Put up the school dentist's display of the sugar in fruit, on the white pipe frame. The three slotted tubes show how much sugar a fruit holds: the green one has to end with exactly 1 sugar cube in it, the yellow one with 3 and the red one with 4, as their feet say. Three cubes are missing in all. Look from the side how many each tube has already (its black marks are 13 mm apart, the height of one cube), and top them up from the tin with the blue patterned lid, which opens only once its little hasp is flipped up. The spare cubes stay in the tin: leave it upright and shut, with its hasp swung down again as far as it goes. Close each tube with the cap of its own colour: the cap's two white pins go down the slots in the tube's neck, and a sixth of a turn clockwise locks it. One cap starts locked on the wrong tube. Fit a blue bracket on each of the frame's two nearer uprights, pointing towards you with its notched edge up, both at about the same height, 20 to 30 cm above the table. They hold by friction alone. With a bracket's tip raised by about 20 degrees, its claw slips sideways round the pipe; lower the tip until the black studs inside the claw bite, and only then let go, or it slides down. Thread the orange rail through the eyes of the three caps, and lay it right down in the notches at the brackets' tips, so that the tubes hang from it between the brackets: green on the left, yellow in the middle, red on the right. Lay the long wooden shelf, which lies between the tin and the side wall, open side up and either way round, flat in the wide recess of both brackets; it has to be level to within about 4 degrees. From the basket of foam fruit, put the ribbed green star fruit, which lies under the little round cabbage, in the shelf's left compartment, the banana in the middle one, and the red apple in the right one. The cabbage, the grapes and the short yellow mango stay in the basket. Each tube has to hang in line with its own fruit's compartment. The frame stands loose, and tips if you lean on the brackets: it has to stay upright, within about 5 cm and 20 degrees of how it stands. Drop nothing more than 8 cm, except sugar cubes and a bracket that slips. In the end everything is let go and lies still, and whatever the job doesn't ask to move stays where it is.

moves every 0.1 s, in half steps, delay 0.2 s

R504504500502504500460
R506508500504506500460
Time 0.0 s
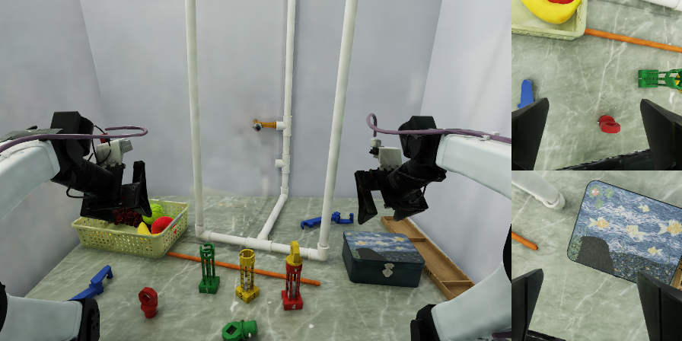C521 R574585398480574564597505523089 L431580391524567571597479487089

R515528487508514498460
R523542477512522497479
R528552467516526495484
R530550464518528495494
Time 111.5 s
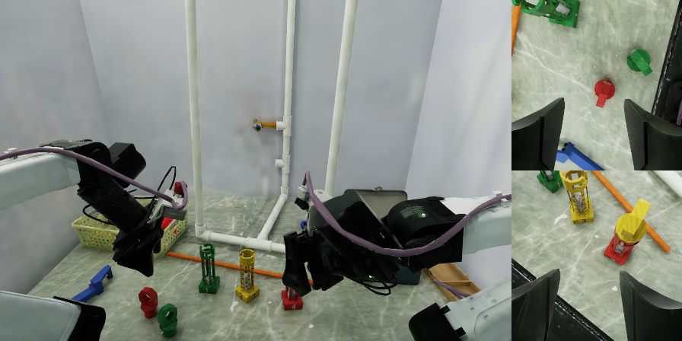C521 R523592360450549571582500558056 L451596369553584516509513401057

R595478511483508487500 L504532458491534516500
R595470509481504489500 L502534460491536518500
R582478504483500487500 L500532462491532518500
R580480504483496487500 L498532462491534518500
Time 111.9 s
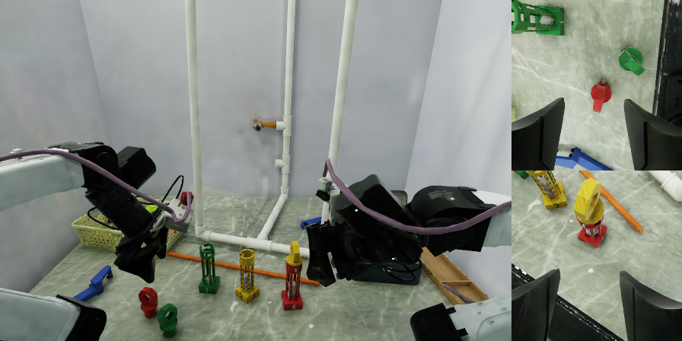C521 R536589363457557570586502551056 L454598366551586508492514401057

R576480502481490485500 L498532462493536520500
R568478503485488489500 L496532464493532518500
R564470507490488493500 L494532464493532518500
R556470505492484494500 L492532468493532518500
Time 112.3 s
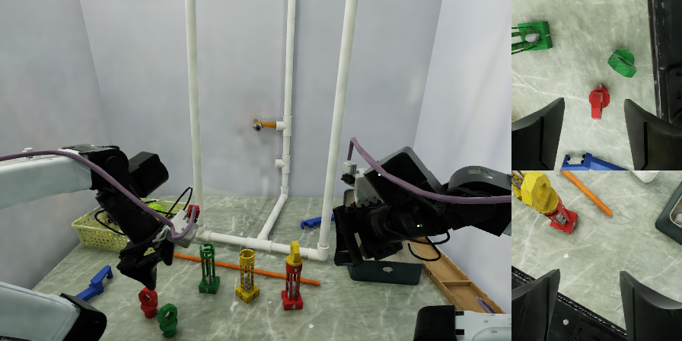C521 R551584367466565568590502543056 L456600363546589500474513404057

R559468513492486494500 L492530468493534520500
R561466519494492494500 L492532468493534520500
R557474519494490494500 L489532471493534520500
R551478518494492496500 L487530473495532518500
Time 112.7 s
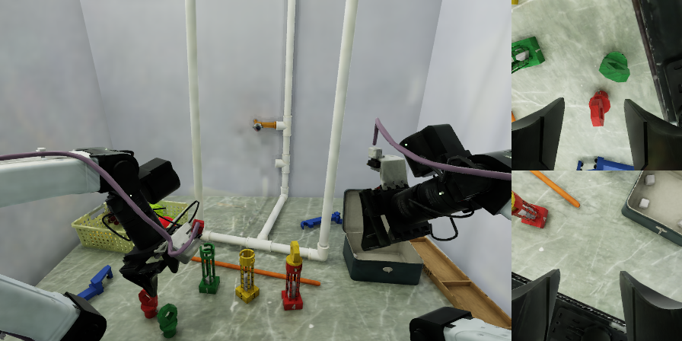C521 R564579370473569567593501536056 L458603361541591493458512410057

R537482512498490496500 L485526475493526518500
R527482511500490498500 L485524475495526516500
R522484509502492498500 L483524477493524516500
R527484511502498498500 L483524477493522516500
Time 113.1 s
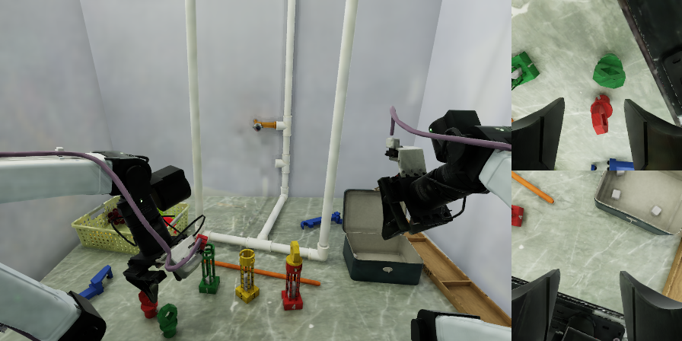C521 R572577372477573564594501533056 L459606360534593488446509416057

R527484511502500498500 L481522477493520516500
R520486509502498498500 L481520477493518514500
R516488507502500498500 L479518477493514514500
R508490506 L479518479493510512500
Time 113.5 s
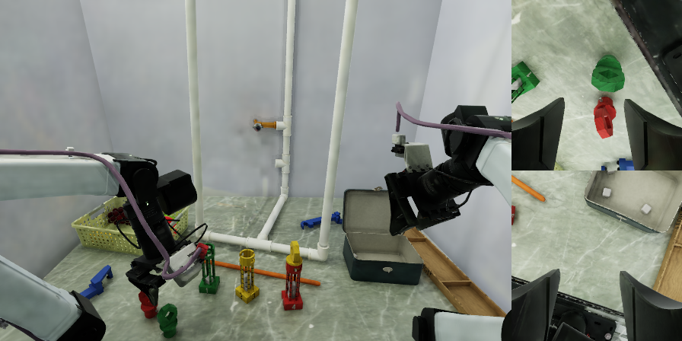C521 R577576374480575563595500530056 L459607359531594485438508422057

R508490506504500500500 L479518477491510514500
R512490507504502500500 L479518477491510514500
R516488509504506500500 L479518477491510514500
R512488509 L479518477491510514500
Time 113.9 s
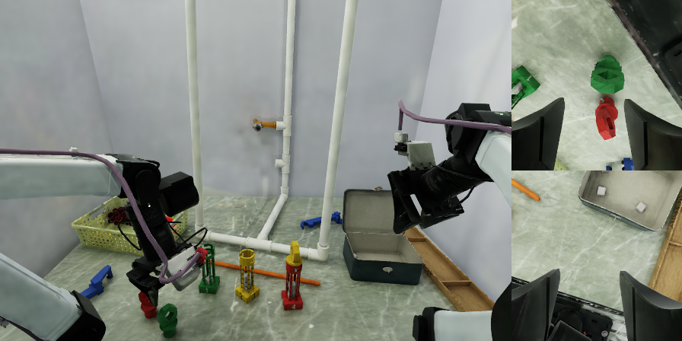C521 R579575374481575563596500529056 L460608359529594484436507424057

R508490506 L479516479493508512500
R504490504 L479514479491506512500
R502492504 L479512479493504510500
R500492504 L479512481493502510500
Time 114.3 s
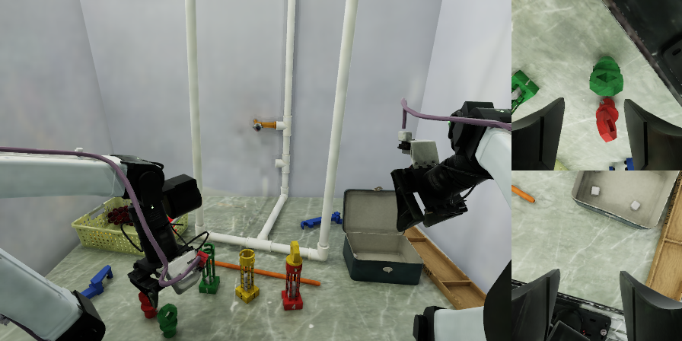C521 R581575375483576563596500526056 L460609358527595483433506426057

R500492504 L479512481493502510500
R500492504 L483510483492502508500
R498494502 L485506487494502506500
R498496502 L490502491496502506500
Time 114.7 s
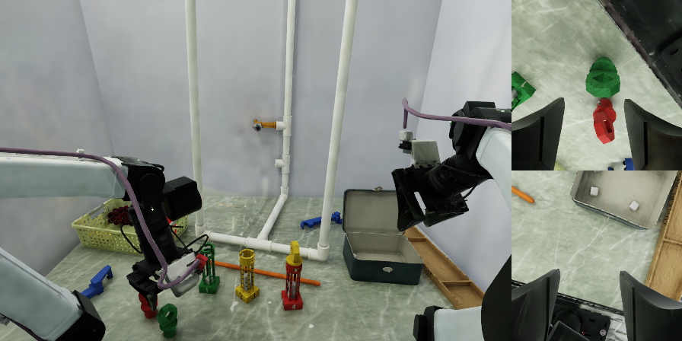C521 R581574375483575564596499527056 L459610357525595481433503426057

L494502494
L498500496
hold
hold
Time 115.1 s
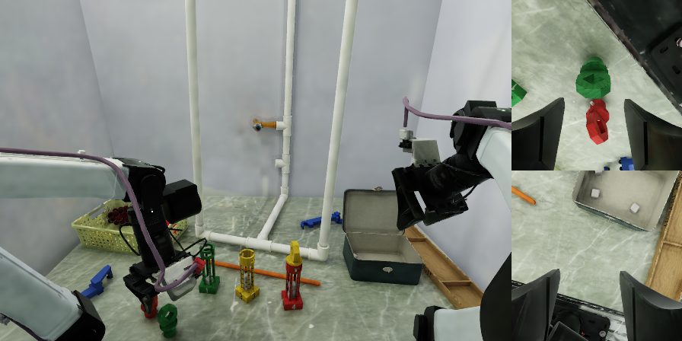C521 R581574375482575564596500527056 L457610356522595480432500427057

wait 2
L498504506
L498510508500502498500
L498524510
L498534510
L504530510
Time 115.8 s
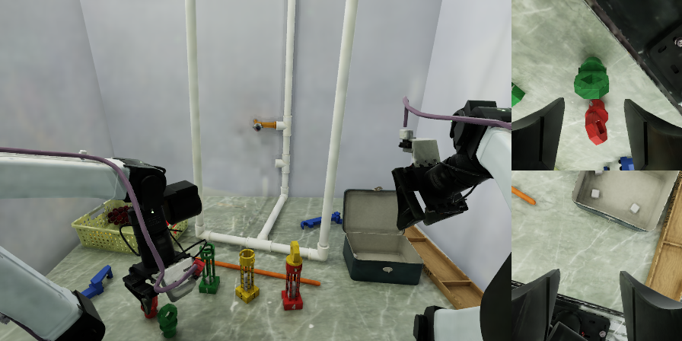C521 R581574375482574564596500527056 L456611356521595478431499428057

L511526513504502494500
L515522513506500494500
L515522511506500494500
L512522509504500494500
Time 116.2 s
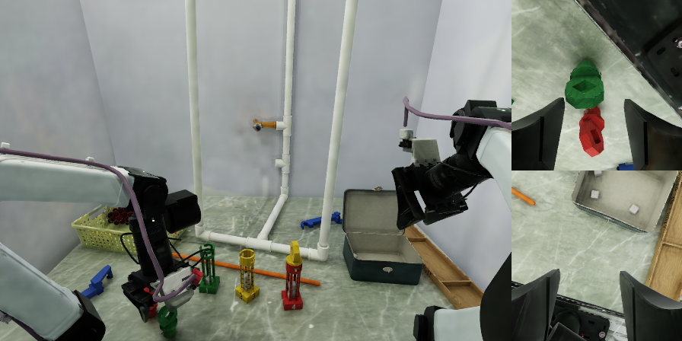C521 R581574375482574565596499527056 L456616355520595477430497428057

L513516511504500494500
L513516511504500494500
L512518509504498494500
L512514509504498494500
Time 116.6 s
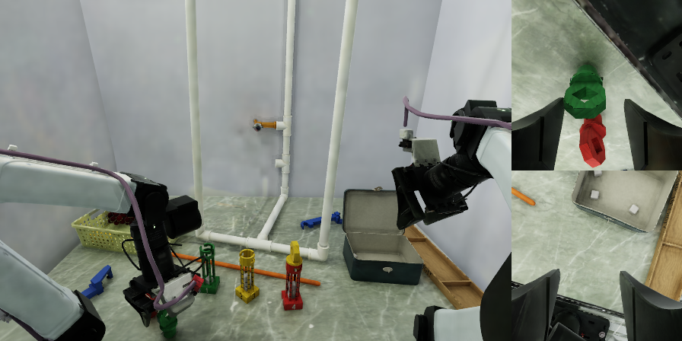C521 R581574375482574565596499527056 L456619356520595477430498428057

L510510509504498496500
L512504509504500496500
L510502507
L508502508
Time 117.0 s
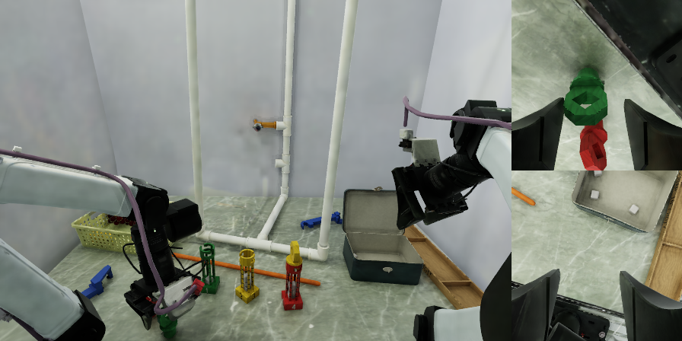C521 R581574375482574565596499527056 L456620356521595478430498428057

L508502508
L506502508
L504500504
hold
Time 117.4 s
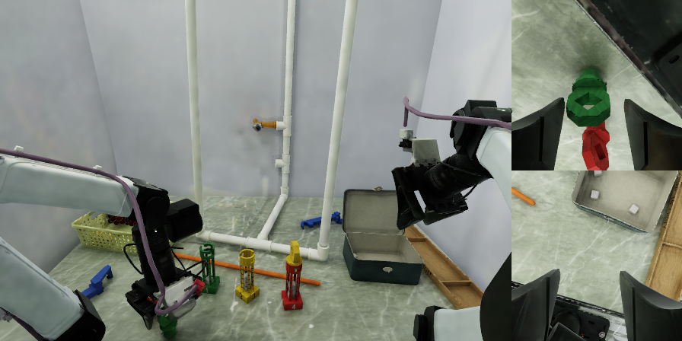C521 R581574375482574565596499527056 L457620356521595478430499428057

hold
hold
hold
R500500500500500500508 L500500500500498500460
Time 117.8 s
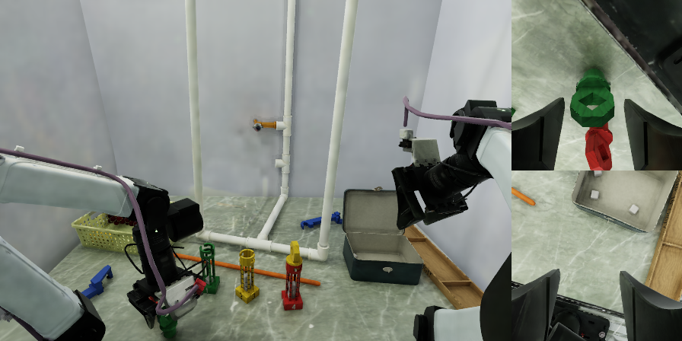C521 R581574375482574565596499527056 L457620357521595479430500428057

R500500500500500500508 L500500500500498500460
R500500500500500500506 L500500500500498500460
L500500500500500500464
L500500500500500498463
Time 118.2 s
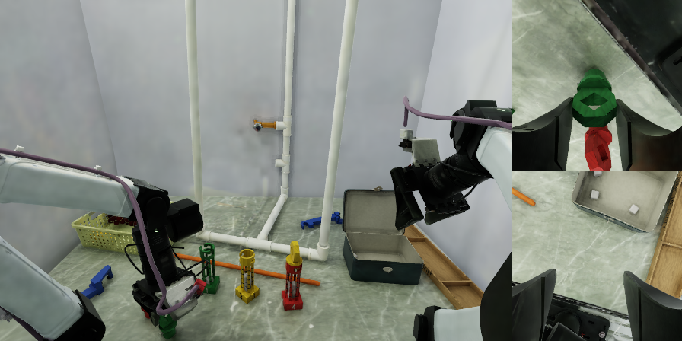C521 R581574375482574565596499527064 L457621356521595479431500428038

L500500500500500498463
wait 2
R502500500 L500500498
R502500502500502500500 L500500496
R502500506502508500500 L496494492498502502490
R504502508504514500500 L494488490496500504490
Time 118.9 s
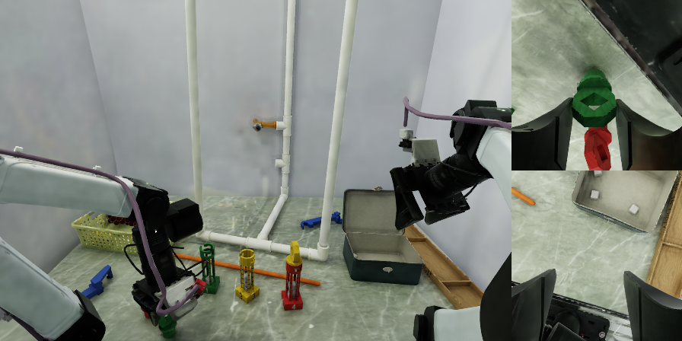C521 R581574375482574565596499527064 L457621356522595479431500428038

R493510512512526499500 L492466490494500504490
R481522513518536499500 L492442490494498504490
R456530508526540503500 L498426498498490502490
R448526507534544506500 L506422506500484498490
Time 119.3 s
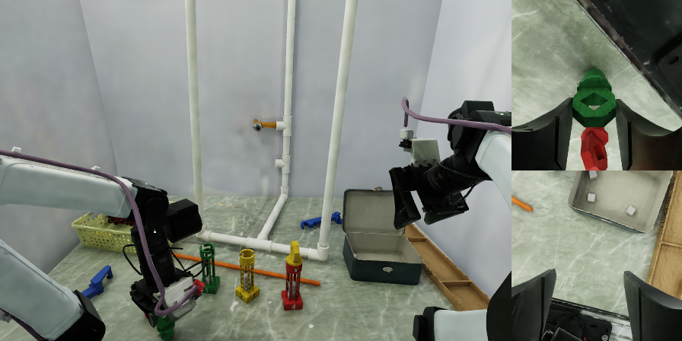C521 R580575376485573567597499523064 L456620355520595478431498428038

R461520512532546508500 L504436502500482500490
R465514514531542513500 L502452502498474502490
R467512516527540513500 L504460504498470500490
R456514508529532513500 L506462510500464500490
